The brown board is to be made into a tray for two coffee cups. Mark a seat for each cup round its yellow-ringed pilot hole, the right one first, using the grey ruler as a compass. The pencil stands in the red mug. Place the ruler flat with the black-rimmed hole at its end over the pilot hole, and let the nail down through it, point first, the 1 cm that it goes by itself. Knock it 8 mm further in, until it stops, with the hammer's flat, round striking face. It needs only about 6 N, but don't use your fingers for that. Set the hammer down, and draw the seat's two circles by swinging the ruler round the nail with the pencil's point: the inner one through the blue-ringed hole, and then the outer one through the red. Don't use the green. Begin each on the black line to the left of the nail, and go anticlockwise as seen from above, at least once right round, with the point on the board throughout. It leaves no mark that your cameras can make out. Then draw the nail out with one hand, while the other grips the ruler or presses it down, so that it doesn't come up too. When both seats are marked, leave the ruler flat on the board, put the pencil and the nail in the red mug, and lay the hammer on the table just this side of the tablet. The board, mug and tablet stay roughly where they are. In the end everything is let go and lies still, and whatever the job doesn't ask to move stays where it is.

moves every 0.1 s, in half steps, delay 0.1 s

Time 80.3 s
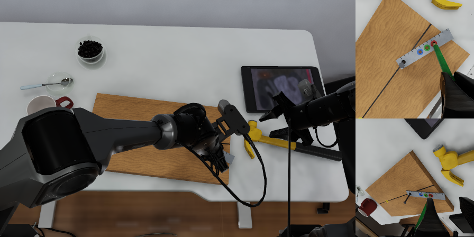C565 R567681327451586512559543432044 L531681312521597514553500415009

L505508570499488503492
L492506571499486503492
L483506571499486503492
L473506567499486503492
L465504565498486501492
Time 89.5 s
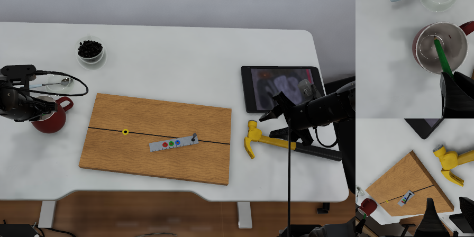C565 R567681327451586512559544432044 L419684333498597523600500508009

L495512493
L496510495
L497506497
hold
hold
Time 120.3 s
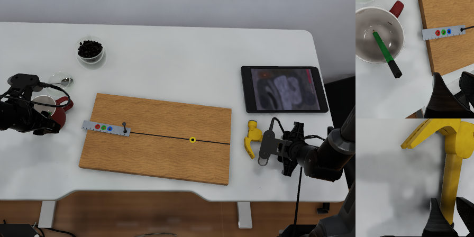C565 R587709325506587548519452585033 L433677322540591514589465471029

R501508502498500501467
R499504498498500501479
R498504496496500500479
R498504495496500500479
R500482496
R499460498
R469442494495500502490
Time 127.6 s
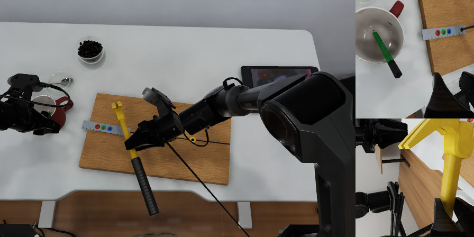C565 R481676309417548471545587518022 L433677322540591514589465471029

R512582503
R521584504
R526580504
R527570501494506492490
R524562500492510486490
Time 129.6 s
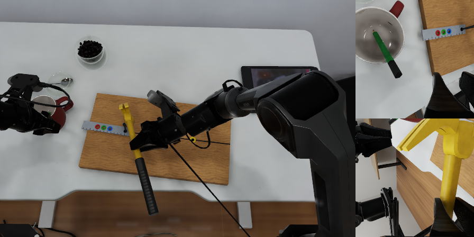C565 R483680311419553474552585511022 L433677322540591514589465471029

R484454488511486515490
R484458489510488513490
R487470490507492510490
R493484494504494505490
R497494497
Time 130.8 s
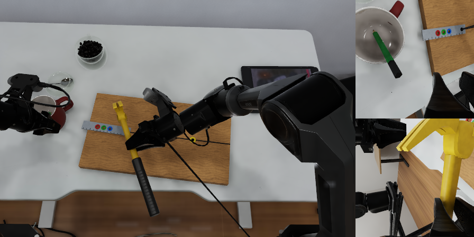C565 R481675309418549471546587519022 L433677322540591514589465471029

hold
R507504501501500497490
R513508501505500496490
R532516503514496487490
R549524507520494480490
R568534510530492474490
R582540512535490469490
R589542513536488467490
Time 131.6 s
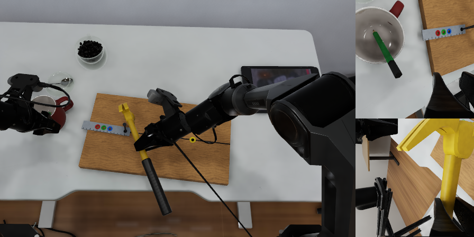C565 R489677310425561474553578532022 L433677322540591514589465471029

R592544514537486466490
R592542516537484466490 L498500501500498504500
R593540518537482466490 L494500501501498508500
R597538521537482466490 L486500502502492519500
R597538523537482466490 L480498504504490529500
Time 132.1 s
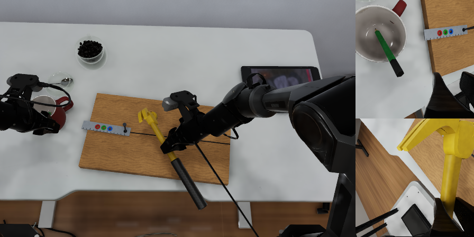C565 R506683312442580482561556556022 L432677322536592515591468474029

R601536526537482466490 L472496510509484535500
R602536527539482465490 L465494515514480537500
R602534529539480463490 L461492520520474535500
R603530531539478463490 L458490523525472533500
R575522526528486475490 L471492519520480522500
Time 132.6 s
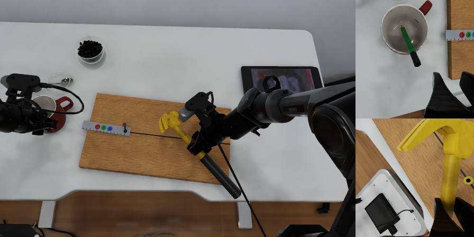C565 R523688315461592494559530575022 L426677323511596525599492487029

R577520527528484475490 L474490520524480514500
R584520531532482473490 L473488523527476512500
R571516528527486477490 L478488519524482509500
R579516531528484475490 L481494521522482506500
R586516536532482473490 L482498523522482499500
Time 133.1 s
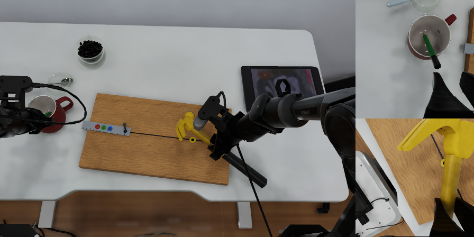C565 R535690317473596503553513584022 L421676326498592538600501502029

R573514531529486476490 L487500521517486499500
R581514534530482474490 L493514523510492498500
R586512536532480473490 L493528523504494498500
R574508535529484476490 L494526520501494497500
R580508537531482476490 L493526525500498500500
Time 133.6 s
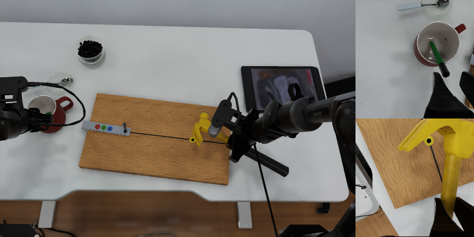C565 R549693320485598512542495591022 L419680328496591542599500511029

R587508538532480473490 L495530528498500501500
R582506536529480476490 L496528526
R584506537529480476490 L497522523
R589510537529478476490 L498518521500502500500
R590512535529480476490 L498516521
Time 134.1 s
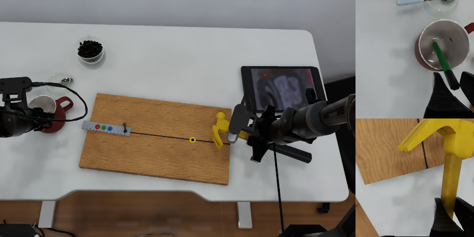C565 R561694324494597522530481593022 L418685331496592539599500512029

R589512533531480480490 L497512519
R589512533531480482490 L498508514
R589512533531480482490 L499506513
R579518531530480484490 L499502513
R568522529527482488490 L499500513
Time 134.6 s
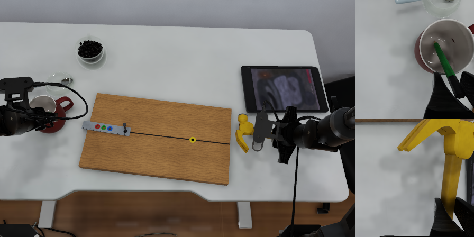C565 R580698327502594533516467593022 L418687332496592538599499511029

R553522527527486492490 L499500513
R529512522522490495490 L499500512
R517512523521492497490 L500500509
R510514522519494498490 L500500504
R510516522519494498490 L499500503
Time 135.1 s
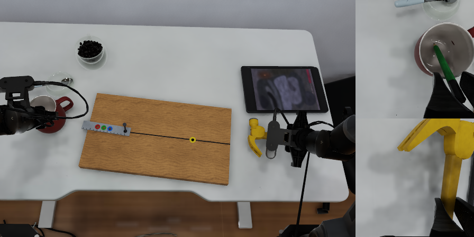C565 R589704327502592539509461592022 L418687333496592540599500511029

R509512525519496498490
R506504528519496498490
R504500529519496498490
R501502528517496499490
R501504526517496499490
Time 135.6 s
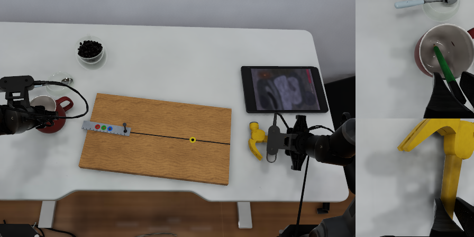C565 R590708327502592540508460591022 L418687333496592540599500511029

R500504524517498499490
R500500524517498499490
R498502521514498498490
R498500516513498499490
R498498514511498500490
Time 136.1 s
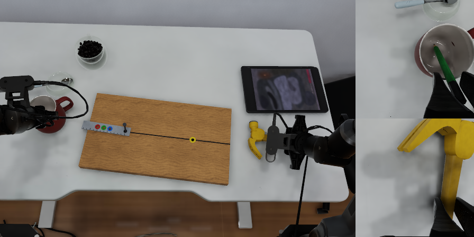C565 R590709329502591542508458590022 L418687333496592540599500511029

R498498514511498500490
R498498514511498500490
R498498514511498500490
R499496512511498500490
R498496510508498499490
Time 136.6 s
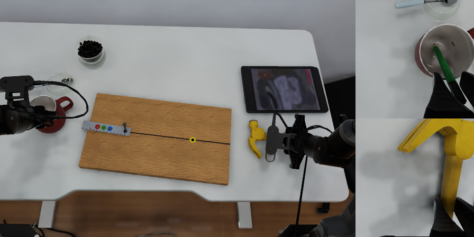C565 R590709330502590544508456589022 L418687333496592540599500511029

R498496505
R499496503
R498496501
R499496503
R499496503
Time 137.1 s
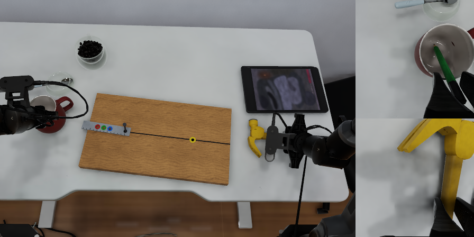C565 R590709330502589546507454588022 L418687333496592540599500511029

R499496503
R499496503
hold
hold
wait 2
R501498502500500500514 L500500500500500500472
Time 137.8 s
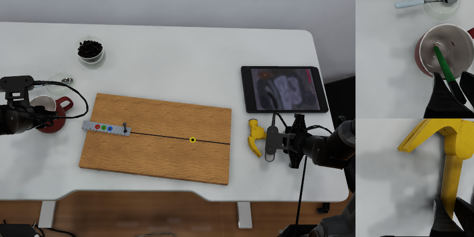C565 R590709330502589546507454588022 L418687333496592540599500511029

R501498502500500500513 L500500500500500500471
R501498502500500500510 L500500500500500500486
R499506494 L500500500500500500493
R499508492 L500500500500500500493
R498508490 L500500500500500500493
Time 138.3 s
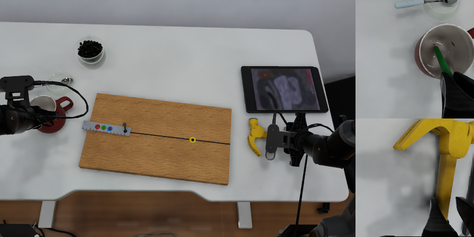C565 R590708332503588548507452587033 L418687333496592540599500511008

R497500488 L500492500
R497492488 L499484498498502501493
R494472487 L498462495496506502493
R491458484 L498442490496510502493
R471450484491506504511 L497422488496512502493
R452452480485508505511 L497412484495516502493
R430464480478512510506 L498416481495516502493
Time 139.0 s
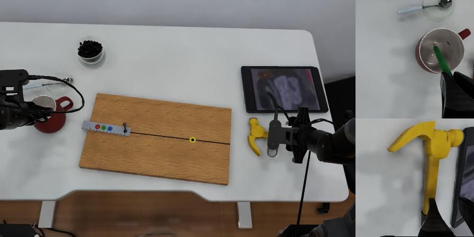C565 R586698332502588548505452587044 L417677332497592538600501506008

R422476482477518512500 L501426482496516500493
R425486483478520514500 L502436484497512497493
R424486492479524518500 L515446485497514497493
R420484498479528522500 L530452483497516497493
R427486497481526521500 L535460485497516497493
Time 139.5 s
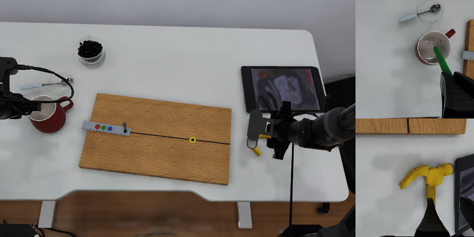C565 R571693330499593536518465592044 L418664329501593536600500497008

R426488495481526526500 L557474486495520498493
R426488495479528527500 L575486487493524499493
R437488495483524525500 L571492488496522500493
R441488495482524523500 L574502489494520501493
R444490496483524525500 L579508491494520501493
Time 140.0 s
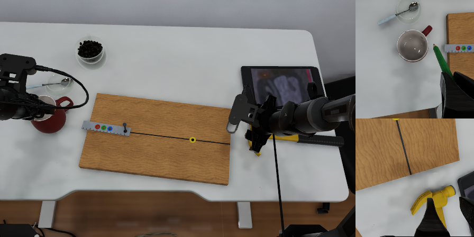C565 R557690330491596527537478590044 L430662327506594533599499483008

R445490498483524525500 L581514491491520500493
R445488498483522525500 L581526491487520501493
R444488496481522526500 L581532491486520504493
R446490496481520526500 L577532490486520504493
R439488496478524529500 L572540486489520505493
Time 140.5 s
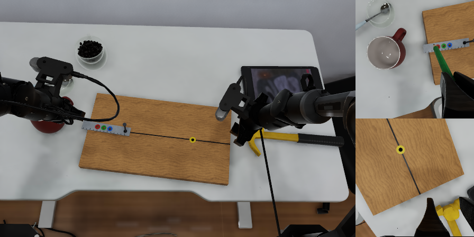C565 R548687331479596520552493585044 L447667326509596526595499470008

R433488497475526533500 L571548482489518505493
R447494495478520525500 L550536485491512504493
R447496493477520528500 L534530492496508502493
R442494493474522531500 L524528494498506501493
R432490495470524537500 L518524496
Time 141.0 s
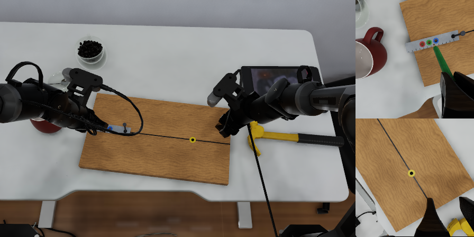C565 R539685332467593514563510577044 L455674324508598519593499463009

R429488497469524538500 L513518499
R447492495477516528500 L508510499
R452492495478516525500 L506504499
R454494494478514525500 L506500499
R452492495478514525500 L505500498
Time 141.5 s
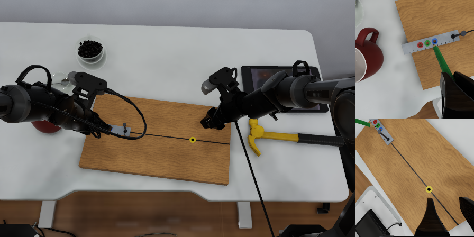C565 R528682332451587507569534564044 L456677324508598519593499462009

R463494495483508521500 L505500498
R467494495484508518500 L505500498
R470496496486506517500
R470494496486506517500
R470494496486506517500
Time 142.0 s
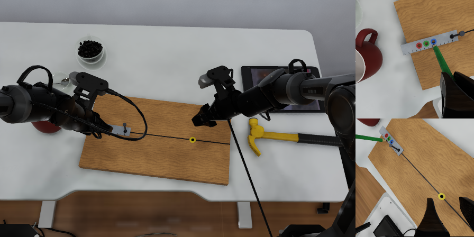C565 R524681332444583503569545557044 L457677324509598519592499461009

R474494496489506514500
R474496496489506514500
R475494498489506514500
R479496496490504513500
R483496496491502510500
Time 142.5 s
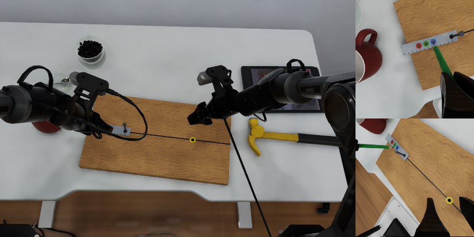C565 R520681332438579502568552551044 L457677324509598519592499461009

R488498497494500507500
R488498497494498507500
R488500497496498506500
R489500494496498506500
R491500495
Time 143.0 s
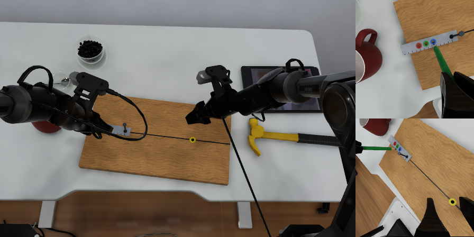C565 R519681332437578501567554550044 L457677324509598519592499461009

R495498498
hold
hold
hold
hold
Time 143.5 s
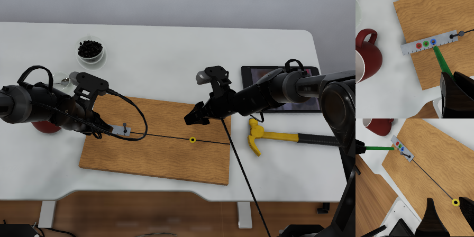C565 R519680332436577500566556550044 L457677324509598519592499461009

L500502500
L502504499501502502492
L503508503
L502512505
L503514507
L504510509
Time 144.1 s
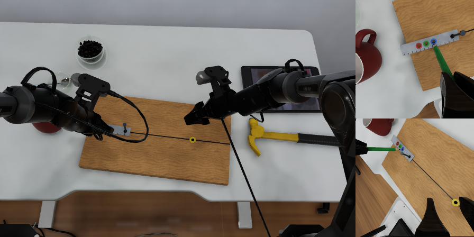C565 R519680332436577500566556550044 L457679323508598518592500460009

L504506509
L503504512
L504504509
L501502506
L500500504
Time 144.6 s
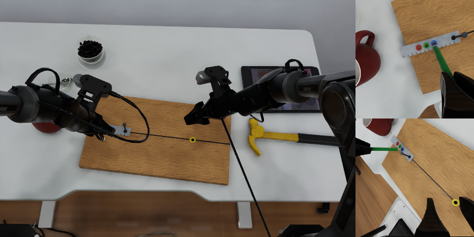C565 R519680332436577500566556550044 L458681324508598519592500460009

L500498504
L500498504
L500498504
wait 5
L499504498
L498508496
L498508496
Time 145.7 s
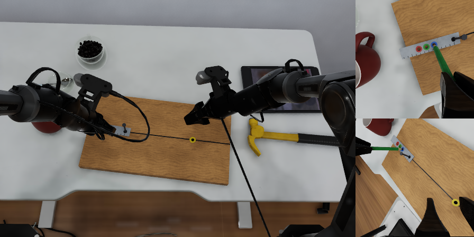C565 R519680332436577500566556550044 L458681325508598519592500460009

L497506497
L495506489
L494506481
L496506467499502498492
L498506455497504499492
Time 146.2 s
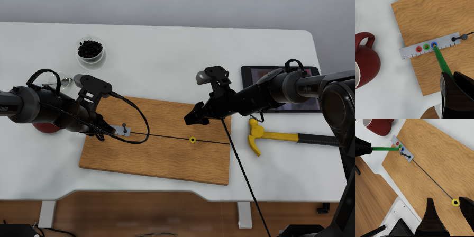C565 R519680332436577500566556550044 L458681325509598520592500460009

L503506446496508502492
L512504442496512502492
L518506446495514502492
L522506451495516502492
L529506457496516502492
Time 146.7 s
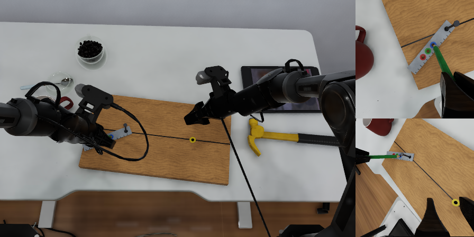C565 R519680332436577500566556550044 L460681318510597520589500455009

L537506460496518502493
L542506466496520502493
L546506475496520502493
L550506485498518501493
L548506494498514501493
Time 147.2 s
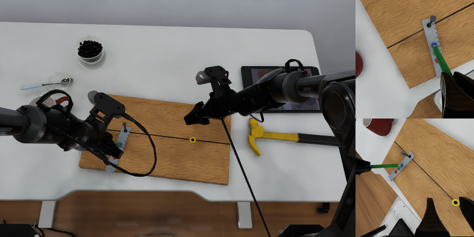C565 R519680332436577500566556550044 L467681313512598518584500446008

L544506505498512501493
L542506510498510501493
L537506519498506501493
L535506524
L528506529
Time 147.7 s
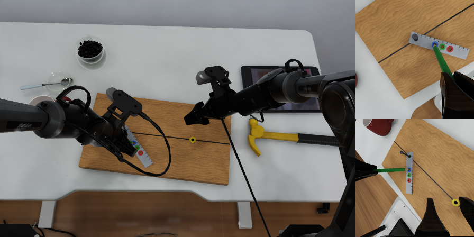C565 R519680332436577500566556550044 L475681317512598517581500441009

L523506532496498502492
L514504531
L506504533496494502492
L499504533496492502492
L494504536496490502492
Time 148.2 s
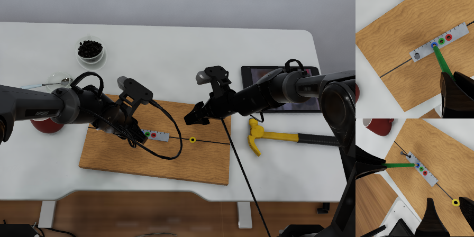C565 R519680332436577500566556550044 L479681325512598518581500442009

L487504534496490502492
L481504532496488502492
L475504528496488502492
L471504524496488502492
L465502520496486502492
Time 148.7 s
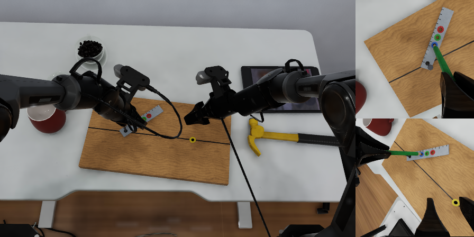C565 R519680332436577500566556550044 L476681333510598518585500448009

L463502514496486500492
L460502509496486500492
L458502503496488500492
L454504494496488502492
L449504488498488501492
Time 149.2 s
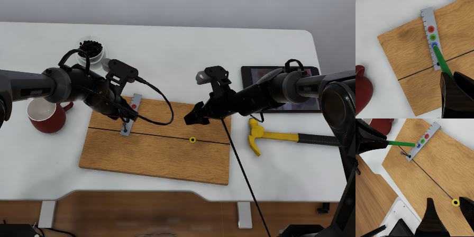C565 R519680332436577500566556550044 L470681335510598518589500454009

L449504479498490501492
L453506473496490502492
L458506464496492502492
L460506459496494502492
L466506452496496502492
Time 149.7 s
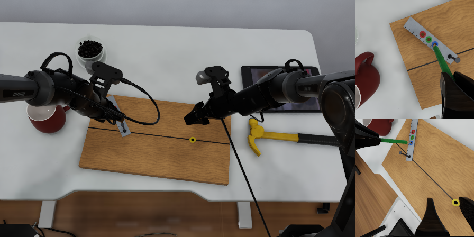C565 R519680332436577500566556550044 L462681332509598519592500460009

L470506448
L478506446
L482506449495500502492
L488504462495500502492
L491504465495502502492
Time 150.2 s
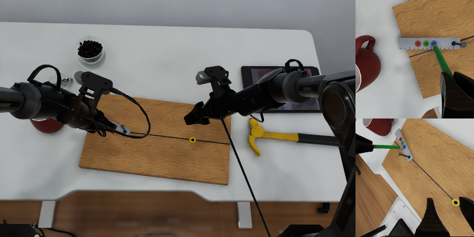C565 R519680332436577500566556550044 L458681326509598519592500461009

L493504464495502502492
L496504467495502502492
L496504471
L497504477
L496504480
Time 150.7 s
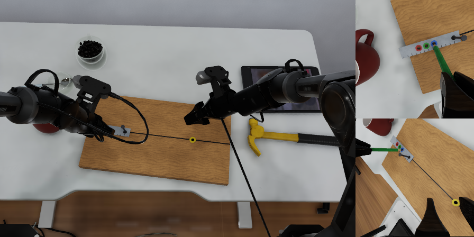C565 R519680332436577500566556550044 L458681324509598519592500460009

L497502484
L497502484
L497502488
L497500488
L498488490
L498478490
L499480492
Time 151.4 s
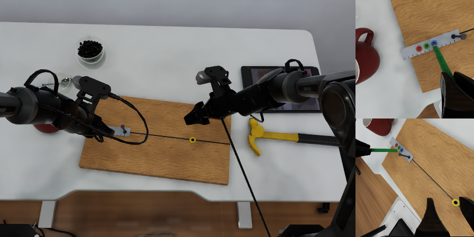C565 R519680332436577500566556550044 L457680323508598517592500460009

L500486496
L504490498
L505490502
L505492502
L504492500
L503492501
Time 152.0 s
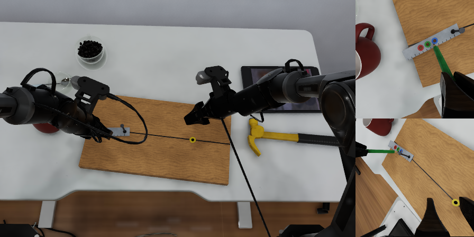C565 R519680332436577500566556550044 L457679322507598516592500460009

L503494501
hold
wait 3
L493500499500498500492
L486498498500494500492
L471496493502490499492
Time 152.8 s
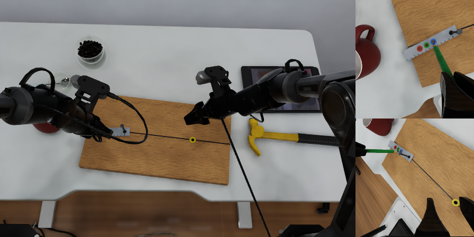C565 R519680332436577500566556550044 L457678322508598517592500460009

L459496492502488499492
L457496493504488498492
L473496499504490498492
L479502503504492498492
L483508505504492500492
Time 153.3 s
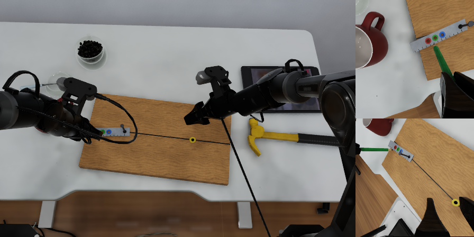C565 R519680332436577500566556550044 L451677320507598517594500465009

L485508506504494500492
L491510508504494498492
L493514510
L495518509
L496522506
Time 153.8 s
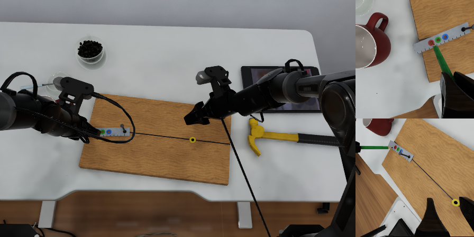C565 R519680332436577500566556550044 L450678321507598520595500467009

L498520505
L497518508
L496514506
L496510506
L496508506
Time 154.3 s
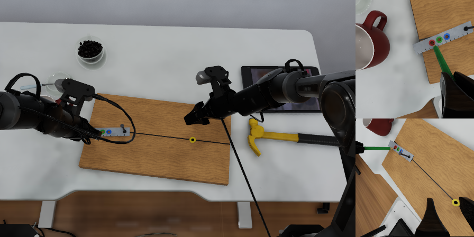C565 R519680332436577500566556550044 L450680321507598519595500468009

L496508506
L496508506
L498506505
L499502503
hold
